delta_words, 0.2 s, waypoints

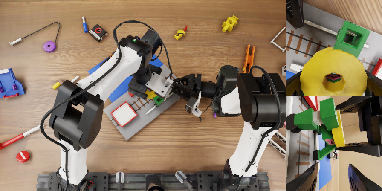R 101 812 299, -98 8 17, -4 -97 23, 40. L 11 804 286, 22 97 -13, -49 0 -87, 68. Camera 890, -1 95 31, 100 1 0

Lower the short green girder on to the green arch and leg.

R tipaway 0 open 1 L right 0 tipaway 0 close 41
